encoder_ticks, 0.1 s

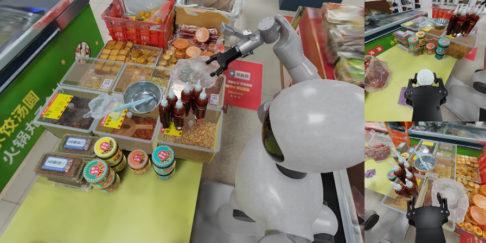R joints -66 45 105 -123 50 60 68, 255 -434 400, 75 28 -59, 36 -93 1, 71. L joints -51 120 70 -120 -77 -2 -47, 321 306 300, 53 -68 -50, -79 -61 -1, 52. Camera 245 245 992, 11 -54 -84, -98 -21 1
1295,2556,3246,644,2622,2730,2821,71,1464,3416,2844,684,1174,2024,1512,52

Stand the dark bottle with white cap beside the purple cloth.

1295,2556,3246,644,2622,2730,2821,71,1472,3427,2933,783,1185,1928,1466,40
